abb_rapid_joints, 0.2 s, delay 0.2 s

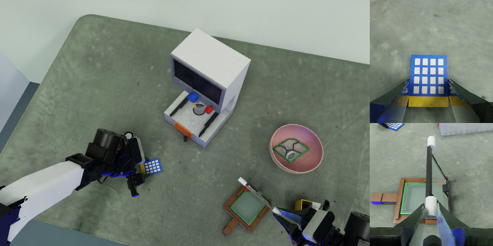R joints -6 76 33 -16 -50 -50, 282 -201 90, 37 72 -58, 86 -50 -7, 12. L joints -10 98 44 -9 26 44, 334 172 12, 30 -50 -82, -86 -52 0, 43. Camera 159 7 787, 40 10 -91, 24 -97 -1
T_ROB_R: MoveAbsJ [-5.8,76.4,33.0,-15.8,-50.1,-49.7], vmax, fine, tool0;
T_ROB_R: g_MoveTo 11.8;
T_ROB_L: MoveAbsJ [-9.6,98.2,44.2,-9.4,25.8,44.5], vmax, fine, tool0;
T_ROB_L: g_MoveTo 42.9;

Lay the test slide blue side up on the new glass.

T_ROB_R: g_MoveTo 6.2;
T_ROB_L: MoveAbsJ [-16.2,91.5,44.5,-13.3,21.1,35.0], vmax, fine, tool0;
T_ROB_L: g_MoveTo 0.0;
